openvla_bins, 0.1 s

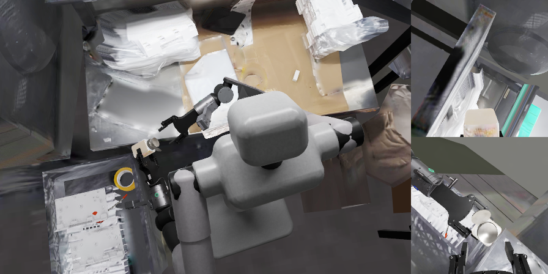R -140 -6 1280, -81 59 5, -57 -75 -33, 57. L -227 58 1304, -35 -89 28, -50 -8 -86, 48. Camera 1357, 0 -24 -97

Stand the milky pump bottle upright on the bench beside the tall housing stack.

122 130 129 128 128 128 211 128 128 128 128 128 128 13
